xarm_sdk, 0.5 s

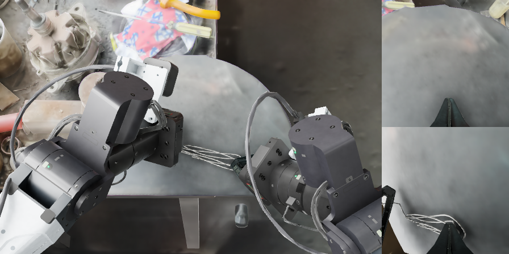R 204 -59 213, 46 58 -67, -35 -57 -74, 0. L 269 35 225, 57 -45 -69, -35 -89 29, 0. Camera -12 -4 897, 37 2 -93, 1 -100 -2
right.set_servo_cartesian([204.0, -59.3, 213.4, -132.1, -3.3, -35.3])
right.set_gripper_position(0)
left.set_servo_cartesian([269.4, 35.3, 224.9, 156.9, -41.5, -5.5])
left.set_gripper_position(0)

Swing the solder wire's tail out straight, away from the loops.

right.set_servo_cartesian([200.9, -68.5, 185.2, -137.8, -2.1, -36.0])
left.set_servo_cartesian([266.5, 72.9, 218.5, 161.8, -44.9, -14.4])
